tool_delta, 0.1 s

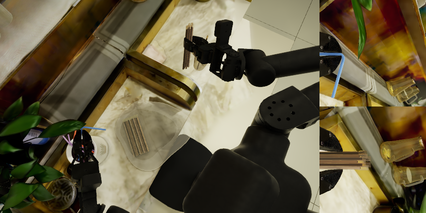R 127 656 476, -43 49 76, 90 21 37, 33. L -276 640 81, -26 16 95, 86 48 15, 5. Camera 950, 0 96 27, 100 0 0

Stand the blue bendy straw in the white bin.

R510538501498510495496 L493500509501507497496
